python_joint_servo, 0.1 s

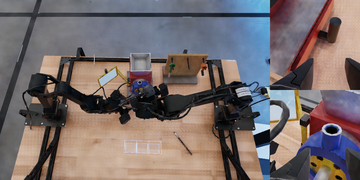R joints 9 108 87 -37 57 50, 76 -7 216, 79 41 -45, 49 -87 6, 31. L joints 2 101 35 27 -16 -16, 55 53 43, 30 -73 -61, -92 -40 3, 29. Camera -308 19 1022, 43 1 -91, 2 -100 0
right.servo_j([0.151, 1.877, 1.512, -0.650, 1.000, 0.873])
right.gripper.move(0.031)
left.servo_j([0.028, 1.771, 0.619, 0.473, -0.288, -0.277])
left.gripper.move(0.029)

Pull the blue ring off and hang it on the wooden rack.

right.servo_j([0.129, 1.856, 1.512, -0.646, 0.951, 0.841])
right.gripper.move(0.032)
left.servo_j([-0.040, 1.567, 0.525, 0.481, -0.396, -0.273])
left.gripper.move(0.030)
